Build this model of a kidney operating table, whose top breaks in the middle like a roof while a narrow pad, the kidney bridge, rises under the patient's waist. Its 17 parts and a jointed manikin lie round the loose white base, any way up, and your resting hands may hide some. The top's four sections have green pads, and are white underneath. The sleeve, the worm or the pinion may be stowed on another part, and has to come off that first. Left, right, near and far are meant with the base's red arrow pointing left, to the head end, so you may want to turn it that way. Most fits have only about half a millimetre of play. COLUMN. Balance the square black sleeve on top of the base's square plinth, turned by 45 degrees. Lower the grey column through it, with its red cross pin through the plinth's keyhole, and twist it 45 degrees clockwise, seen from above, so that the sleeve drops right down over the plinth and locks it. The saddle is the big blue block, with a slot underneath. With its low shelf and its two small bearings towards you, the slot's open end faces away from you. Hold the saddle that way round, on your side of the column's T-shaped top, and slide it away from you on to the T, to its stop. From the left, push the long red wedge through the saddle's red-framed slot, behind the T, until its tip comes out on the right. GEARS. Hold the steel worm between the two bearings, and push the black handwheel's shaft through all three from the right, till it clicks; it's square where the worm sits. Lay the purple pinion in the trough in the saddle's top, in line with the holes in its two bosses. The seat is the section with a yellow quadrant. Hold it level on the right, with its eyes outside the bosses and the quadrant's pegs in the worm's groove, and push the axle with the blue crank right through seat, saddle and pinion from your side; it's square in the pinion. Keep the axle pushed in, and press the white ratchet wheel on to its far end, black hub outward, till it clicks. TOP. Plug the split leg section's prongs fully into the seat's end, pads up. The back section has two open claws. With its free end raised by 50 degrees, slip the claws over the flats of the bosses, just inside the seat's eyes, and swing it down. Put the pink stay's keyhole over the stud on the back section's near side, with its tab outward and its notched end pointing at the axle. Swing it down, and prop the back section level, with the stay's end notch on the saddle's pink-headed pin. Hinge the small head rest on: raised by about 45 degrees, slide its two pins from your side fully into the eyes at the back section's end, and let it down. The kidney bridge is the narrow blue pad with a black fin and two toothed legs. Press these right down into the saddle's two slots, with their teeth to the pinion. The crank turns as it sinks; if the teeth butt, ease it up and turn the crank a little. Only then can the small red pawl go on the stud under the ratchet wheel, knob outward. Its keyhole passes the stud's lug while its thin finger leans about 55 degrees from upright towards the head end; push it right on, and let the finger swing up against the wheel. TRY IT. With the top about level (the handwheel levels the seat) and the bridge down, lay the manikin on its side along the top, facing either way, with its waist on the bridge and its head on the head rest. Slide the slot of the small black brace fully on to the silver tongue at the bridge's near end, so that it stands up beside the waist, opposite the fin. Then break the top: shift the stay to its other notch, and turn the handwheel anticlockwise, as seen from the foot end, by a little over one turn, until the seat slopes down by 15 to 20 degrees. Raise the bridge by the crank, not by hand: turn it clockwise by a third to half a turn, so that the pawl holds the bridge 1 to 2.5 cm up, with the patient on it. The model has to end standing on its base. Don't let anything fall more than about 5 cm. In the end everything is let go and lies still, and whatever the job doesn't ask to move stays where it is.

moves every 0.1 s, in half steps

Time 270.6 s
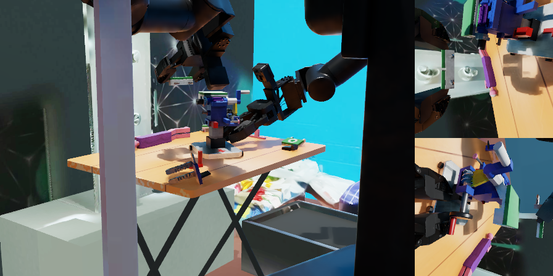C512 R509574599423541452447500585021e619495605 L478536594459558571413500450064e463488475

L488484575503508503490
L494488575502508501490
L502496574502508501490e513516551
L512504574504508501490e520520552
L517510568504508501490
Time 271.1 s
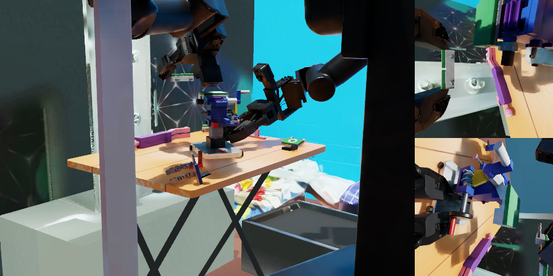C512 R509574599423541452447500585021e619495605 L479536613464556575410500457064e465491488

L526522557502508501490
L538532549500510503490
L543534542500510503490
L526522526
L523516516502506501490
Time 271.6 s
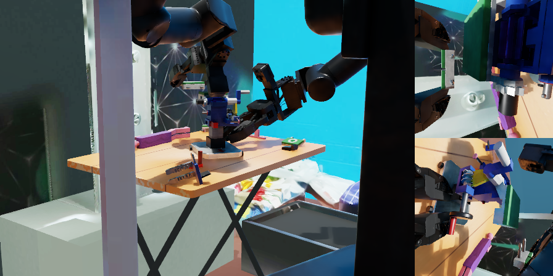C512 R509574599423541452447500585021e619495605 L486542623469555577407499463064e470494497

L524516514502508501490
L528520513502508501490
L521516509502506501490
L518512507500506500490
L515512504
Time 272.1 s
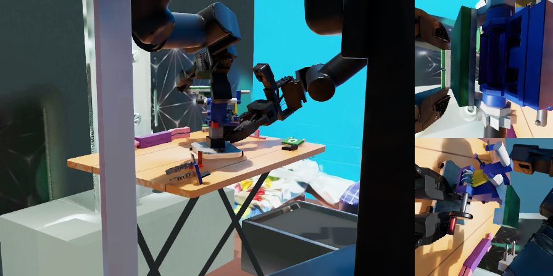C512 R509574599423541452447500585021e619495605 L492545625473554579405499468064e471496499

L512508504502504501490
L512508504
L512510504500504500490
L515510504
L509506502
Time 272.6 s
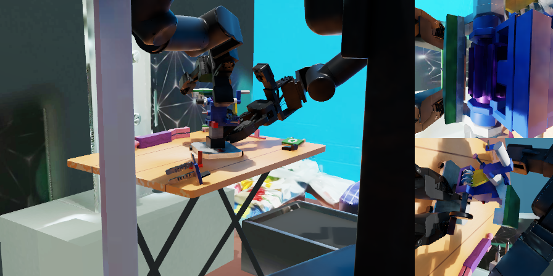C512 R509574599423541452447500585021e619495605 L494547627475554580404499471064e472496500

L504502501
hold
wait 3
R500502500 L505500491502502501490
R500504500 L508500483503504503490
R502504501 L508502483
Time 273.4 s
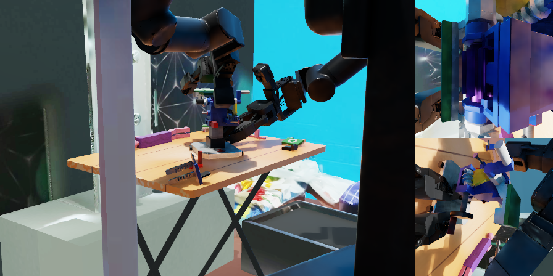C512 R509574600423541452447500585021e619495604 L495547625476553581404498472064e472496499

R503504500 L506500487
R501504498 L506496489502502501490
R500506497 L506498487
R501506498 L506500487503502500490
R503508500 L502500491
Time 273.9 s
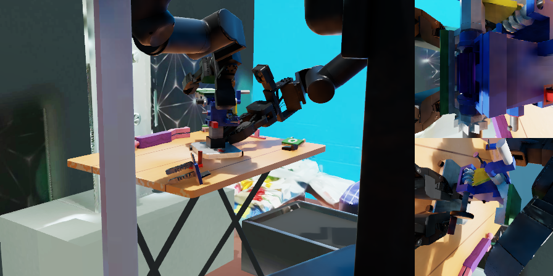C512 R509575600422541452447500585021e618495604 L497547623476551582404498474064e472496496

R504512501 L501502496
R506512499
R507512501
R507512501
R507512501
R507512501
R508512499
R508512499
R508512499
R507512501 L498500499499498502490
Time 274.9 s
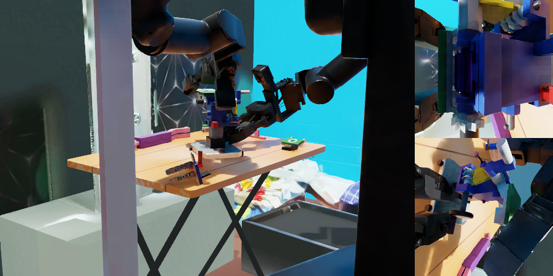C512 R508574600422540452447499585021e617496604 L497547622476551583404498474064e471496496

R507512501 L497502497497496500490
R508512499 L499502494
R508512499 L502500491
R508512499 L502500488
R508512499 L500500487
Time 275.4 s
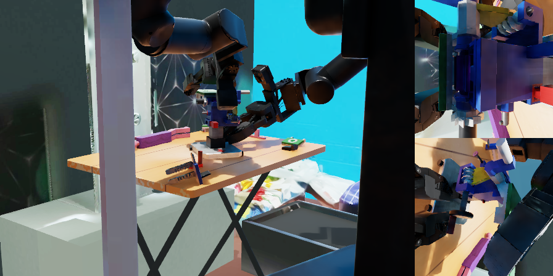C512 R508574600422540452447499585021e617496604 L497547620476552582404498472064e472497495

R508512499 L500500490
R508512499 L502502488
R508512499 L503502487
R508512499 L502502488
R508512499 L501502493
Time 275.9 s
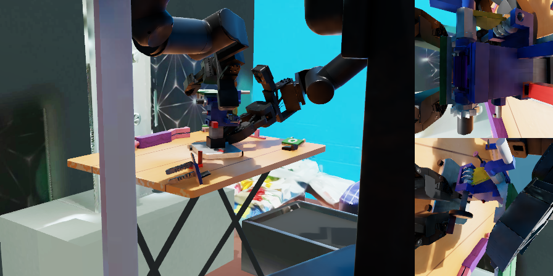C512 R508574600422540452447499585021e617496604 L498547618475552582404498472064e471497493

R508512499
R508512499
R508512499
R508512499
R508512499
R508512499
R508512499
R508512499 L501500496
R508512499 L503500490
R508512499 L503500490
R508512499 L503500490
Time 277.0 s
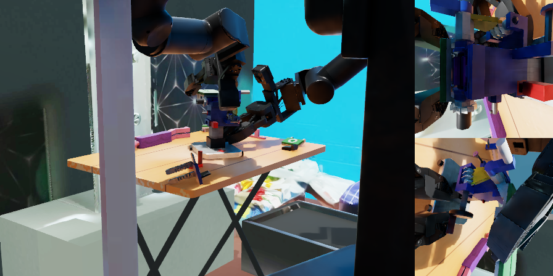C512 R508574600422540452447499585021e617496604 L498547616475552582404498472064e471497492

R508512499 L503500490
R508512499 L502500491
R508512499 L501500496
R508512499
R508512499
R508512499
R508512499
R508512499
R508512499
R508512499
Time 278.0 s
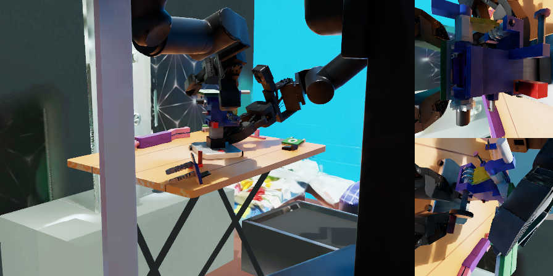C512 R508574600422540452447499585021e618495604 L498547615475552582404498472064e471496491

R512498502 L500500500500500500514
R513486503 L500500500500500500513
R526474516500504497540 L504492485500500500512
R530466527498508499540 L508480473500500500506
R538472546498520496540 L512476466
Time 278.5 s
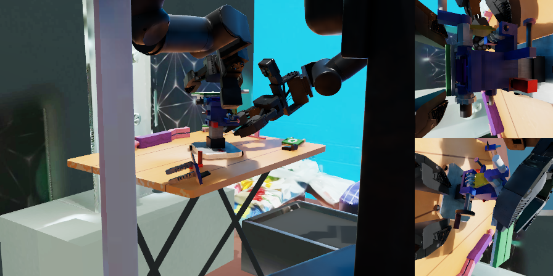C512 R514571605421543456452501588051e626491606 L499545611475552582404498472076e470496489

R536476554499530494531 L512476466
R531478551499534494520 L508486481
R525480546499534494511 L505494494
R518484538498532493505
R514486537498534493500
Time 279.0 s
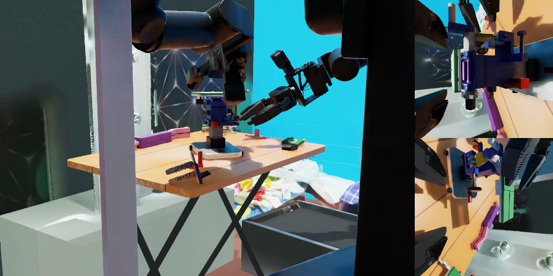C512 R521567617414548480479503598077e639483608 L501542608475552582404498472077e469495486

R506488533499534494500
R505490532498534493500
R502492532497534495500e519500489
R498492534499534494500e514504488
R496494533499534494500
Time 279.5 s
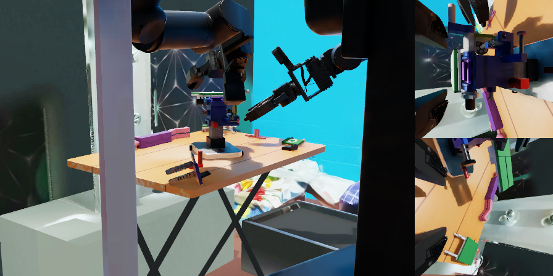C512 R523566628416553508512504599077e645481606 L501542607475552582404498472077e469495486

R495492532498532496500
R492496535497534495500
R491498537498534493500
R484498539499534494500
R483500543499534494500
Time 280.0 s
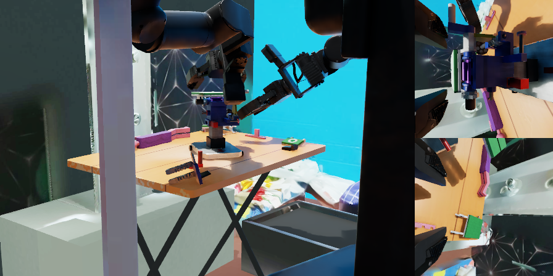C512 R522567638426558533543503590077e642484605 L501542607475552582404498472077e469495486

R478504546499532494500
R481508549499528494500
R483508540500522497500
R488508534500516497500
R490508528500514497500
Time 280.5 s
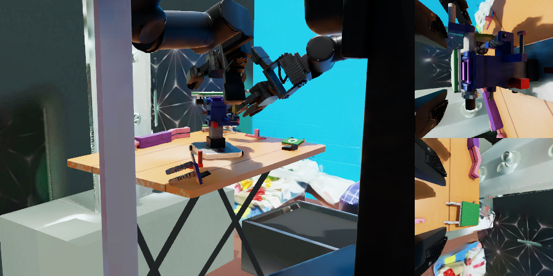C512 R518569648438562549563501578077e633491604 L501542607475552582404498472077e469495486

R492504527501512498500e479518491
R492504519500508500500
R497504516498508499500
R499504514500508497500
R494502513500506500500
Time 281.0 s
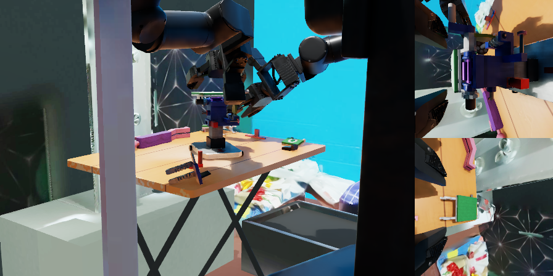C512 R516571652443563553568500573077e629493603 L501542607475552582404498472077e469495486

R493502515500506500500
R496502515500506500500
R495498509
R499498504
R499498504
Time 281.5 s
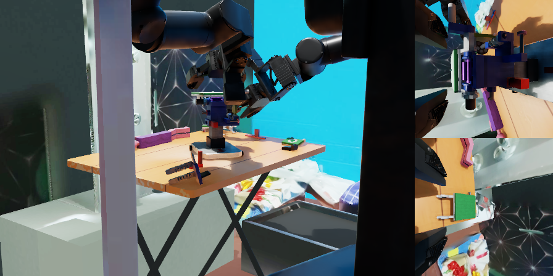C512 R516572654444563555570500571077e627494603 L501542607475552582404498472077e469495486

R497496503
R497496503
R499496502
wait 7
R487508513
R476518524
R481514521
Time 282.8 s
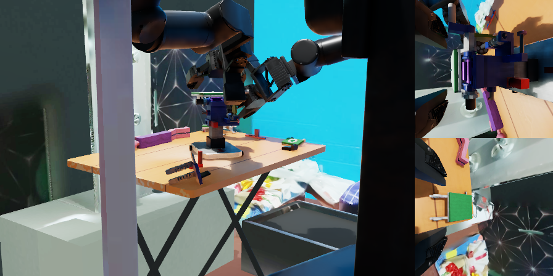C512 R512573657444562555570501571077e623495603 L501542607475552582404498472077e469495486

R486514517
R485516516
R484514513
R490512512
R490512510
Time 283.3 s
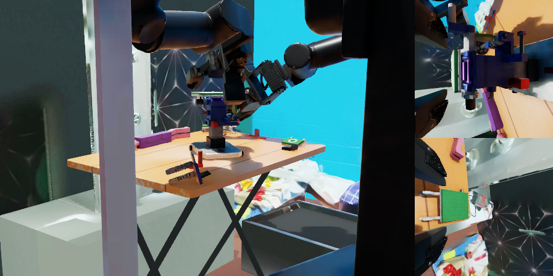C512 R509575660444562555571500571077e618496603 L501542607475552582404498472077e469495486

R489512507
R493508505
R495508503
R493510505
R491510505
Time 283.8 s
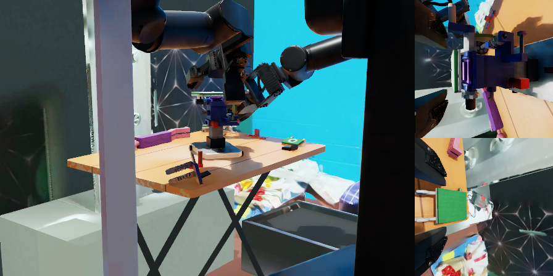C512 R508577662444562555571500571077e615497603 L501542607475552582404498472077e469495486

R493510505
R496506502501500498460
R498504499501500498460
R498502499500500500460
R498502499500500500460
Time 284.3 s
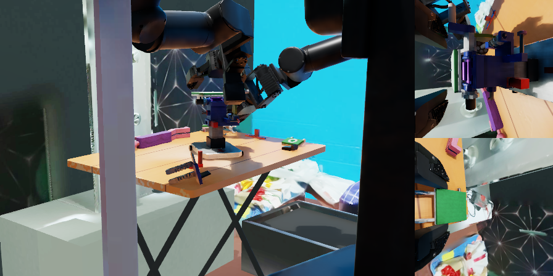C512 R507578663445562555571500570064e614497602 L501542607475552582404498472077e468495486

R500502497500498500460
R500502497500498500460
hold
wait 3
R500476497 L508486496494514495500
R500448497 L519472492488526490500
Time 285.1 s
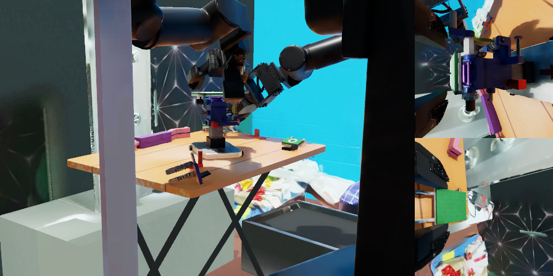C512 R508576662445563555570500571064e616496603 L503541606483556581402500479077e466493486

R507430485498490506490 L515456494486530492500
R514428473495480509490 L518456494486530492500
R516460480496486505490 L506470499494516495500
R514466470497484507490 L504474498494516495500
R521458455492476509490 L518476491488524493500
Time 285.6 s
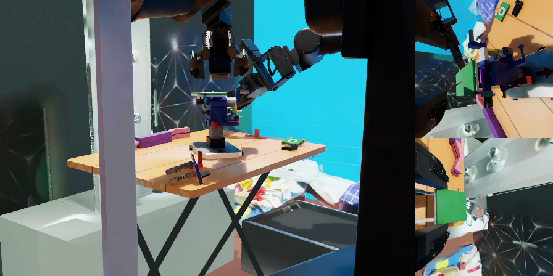C512 R510564656435561545561505579064e627490607 L508535605502564577400506498077e459484487

R528464469494480508490 L506472499493518497500
R522460466494476511490 L508468499492520494500
R525456456492470514490 L518470491486528492500
R533454459490468512490 L512458494486530492500
R527456463490468512490 L514458496486530492500
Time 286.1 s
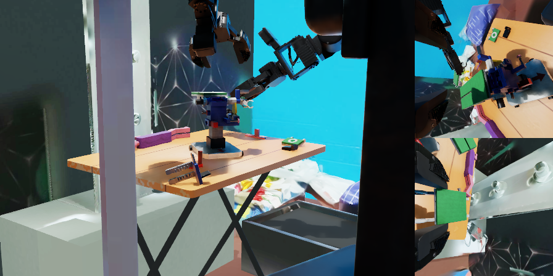C512 R518554645420557519535518592064e642479609 L513527602527572564404515523077e454474493

R525458469493468512490e535472498 L517458495488530490500
R524462470493466512490e527478496 L517458495486530489500
R521464471492468514490 L517458495485530490500
R520466475492470514490 L517458498486530492500
R518468474491468511490 L518458497486530492500
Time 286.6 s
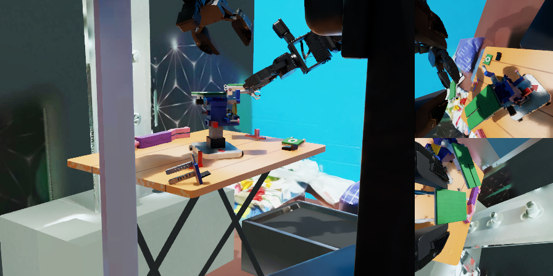C512 R524544634412547488502529596064e648474609 L519517599550576542416530546077e452465504

R516468477493468512490 L517462495486530492500
R515468478493468512490 L508478499493516497500
R516472474491468511490 L497496503
R510470472492468514490 L498504499
R507470472492468514490
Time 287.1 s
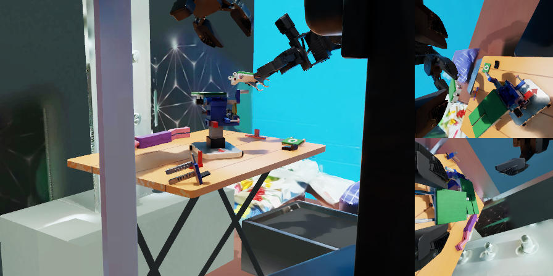C512 R528536626417534457469535588064e644475611 L521513599555576534422533553077e452460510

R505474468490468512490
R502472468493468512490
R499472463493468512490 Le496488499
R497472459492468514490 Le496486499
R495474455490470512490
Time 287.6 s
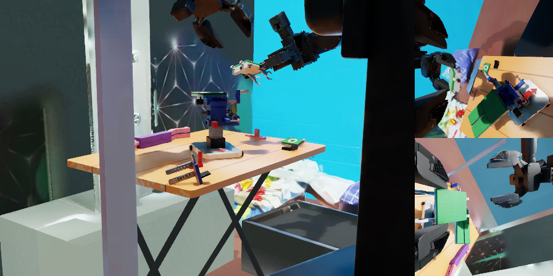C512 R528529615431521431440536571064e636479612 L521513599555576534422533552077e452459510

R493480458492474509490
R492482465497480507490
R494486472497484507490
R496488476496488505490e484516495
R495492481497490503490
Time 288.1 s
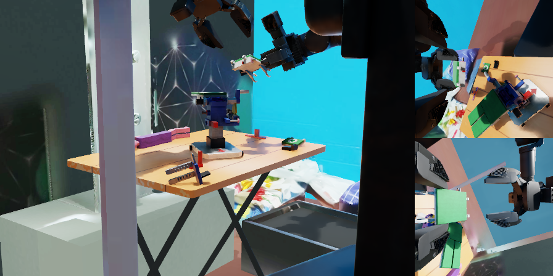C512 R528526606442514420427536559064e630483612 L521513599555576534422534552077e452458510

R496488486496492505490
R496492489497494503490
R496492492499496504490
R498492490499494504490
R497494487499494502490
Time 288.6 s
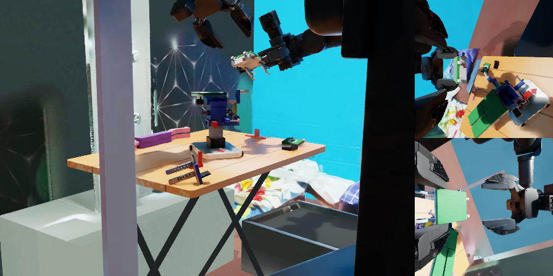C512 R527524603447511416423534554064e627484612 L521513598555576534422534552077e452458510

R498496490499496502490
R497496495
hold
hold
hold
L509516502
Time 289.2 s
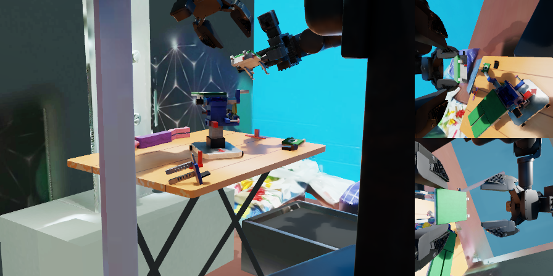C512 R527524602448510415422534552064e627484612 L521513599555576534422534552077e452459510

L518532507
L515530504
L513526503
L511524509
L513524506
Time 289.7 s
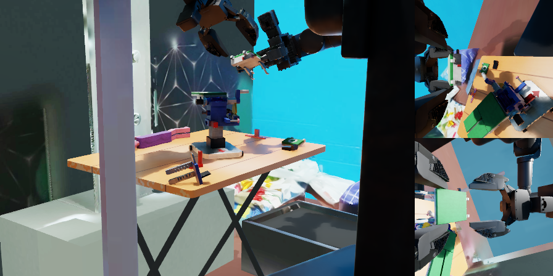C512 R527524602448510415422534552064e627484612 L524519600556576534422534553077e453462511

L511520506
L508518506
L508516506
L505512504
L505510504
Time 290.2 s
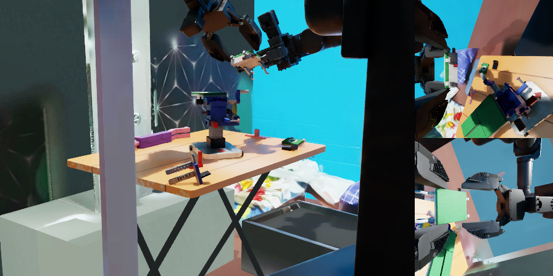C512 R527524602448510415422534552064e627484612 L526522601556576534422534553077e454464512

L506512505
L508514506
L506514505
L502508504500498500460
L499504502500498500460
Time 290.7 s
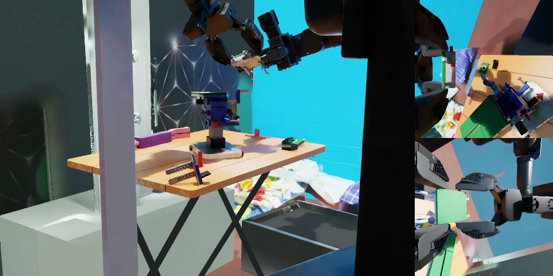C512 R527524602448510415422534552064e627484612 L528524602555576534422534552068e455465513

L500504500500500500460
L500502500500500500460
L500502500498500499460
L500502500498500499460
hold
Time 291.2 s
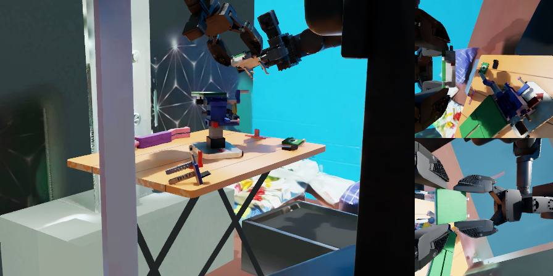C512 R527524602448510415422534552064e627484612 L527524602556576534422534552064e455465513

hold
hold
hold
R500500500500500500514
R500500500500500500509
R500500500500500500508
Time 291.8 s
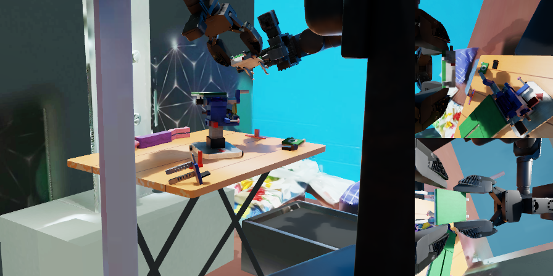C512 R527524602448510415422534552070e627484612 L527524602556576534422534552064e455465513

hold
hold
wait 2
R514498521
R527496543
R533498555
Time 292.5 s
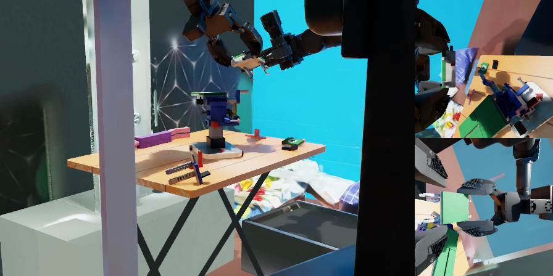C512 R530523606448510415422534552072e627484612 L527524602556576534422535552064e455465513

R534502553503504500500
R537526537508512496500 L493498487498488506490
R541548525513518493500 L483496473494478511490
R537550509509514492500 L487494472492480507490
R533548494511516493500 L483494473491478508490
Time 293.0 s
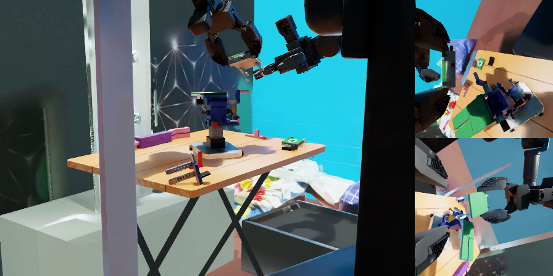C512 R539531614439519423430533563072e635481611 L525524597546581537413531539064e454465510

R536554488517520495500 L481494469490474510490
R535544485512514494500 L486496473492482507490
R529540470512514494500 L484496472492480509490
R530544463519520495500 L475494467490470512490
R528534466512512494500 L486496473492480507490
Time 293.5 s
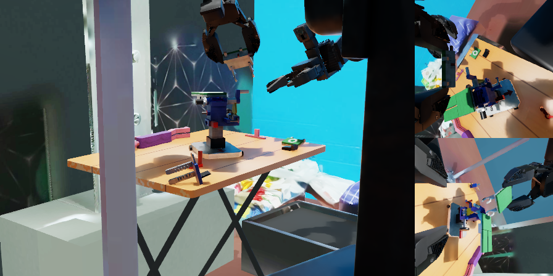C512 R545542611429532437443525578072e649476607 L520523591531587539405525519064e452464505

R526524454513510497500 L486498473492482509490
R526524452521518499500 L477496468489472514490
R528522427523518500500 L477496458486470514490
R513512413522516502500 L477500458483474515490
R506502435512508502500 L486500473488484508490
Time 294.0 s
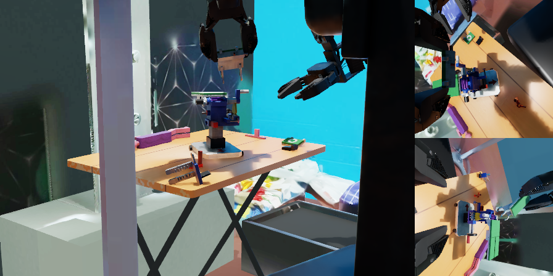C512 R550548597420543457456508590072e661465603 L515523581511594533401514494064e451463503

R494498444505504504500 L491504485491488508490
R481498457509506505500 L490510487490488510490
R482498449506504505500 L496512486491490508490
R486498460505504504500 L493508489493492505490
R489500468504504501500 L495506491493492505490
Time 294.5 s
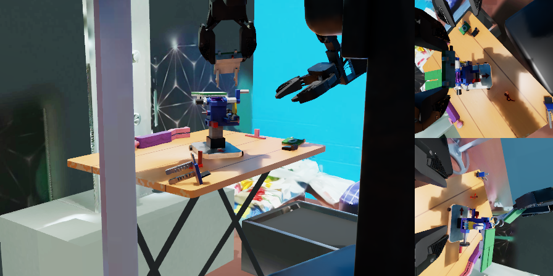C512 R546547588417542464461501592072e662464602 L512525578502596527401507484064e452464505

R495500478 L497504495495494503490
R499500489 L499508494495494503490
R503502497 L493512492493492505490
L495512491493492505490
L496512492493492505490e500486513
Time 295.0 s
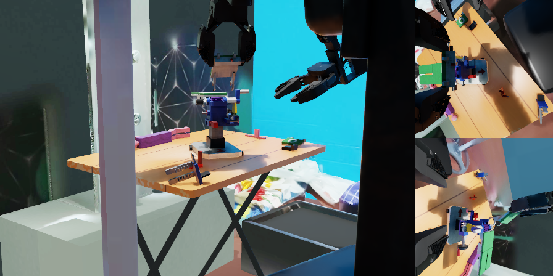C512 R545547586417543465461500592072e662464602 L511527576497598522402502478064e453464507

L496512492493494505490e499480514
L495510493493494505490
L495508493493494505490
L497504497
Le497488503
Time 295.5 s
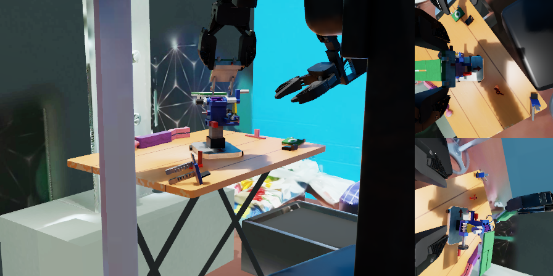C512 R546547586417543465461500592072e662464602 L511529575493598517403497474064e453463509

Le496488502
L496498502
hold
hold
L497506507
L494510513500498497490
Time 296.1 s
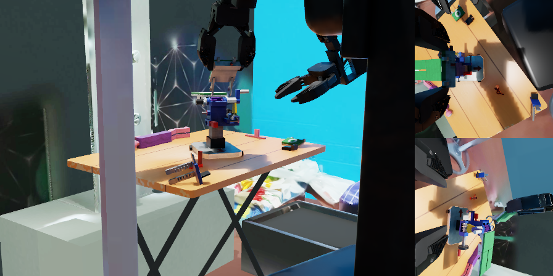C512 R546547586417543465461500592072e662464602 L510530576493598517403498474064e453461510

L492510514497498497490
L494506508e498484509
L497506507e498482509
L494506511
L493508512498498499490
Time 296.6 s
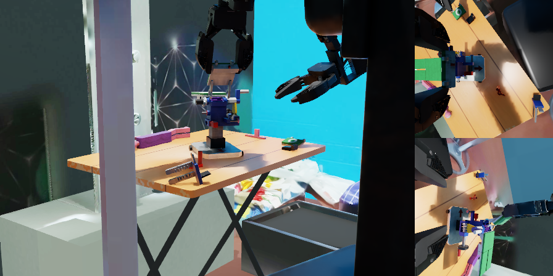C512 R546547586417543465461500592072e662464602 L509532578494599515404498473064e453459511

L494508511
L494506508
L497502503
hold
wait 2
L498504506
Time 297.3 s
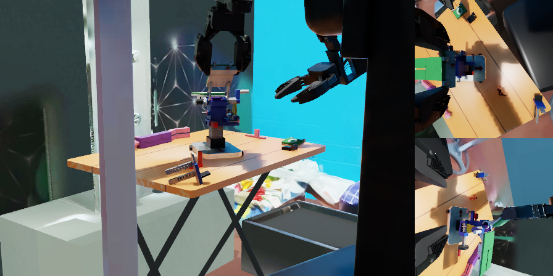C512 R546547586417543465461500592072e662464602 L509532579495599515404499473064e453459512

L498508509
L497510507
L497510507
L497512507498500499490
L498512509
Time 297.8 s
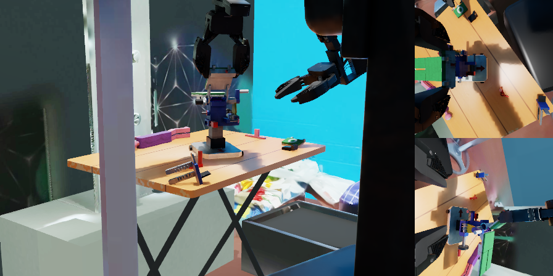C512 R546547586417543465461500592072e662464602 L508534581495599515404499473064e454460513

L498512509
L499512507
L498510506
L499506504
hold
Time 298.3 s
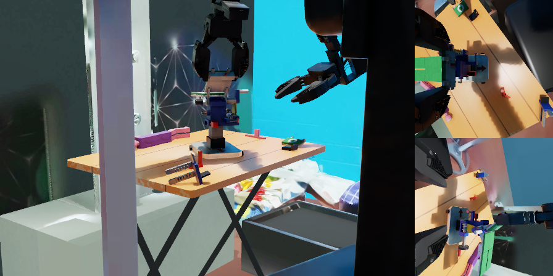C512 R546547586417543465461500592072e662464602 L507536582495599514404499473064e454461514

hold
hold
hold
L502506494516500503490
L503508490531500507490
L505512481535500510490
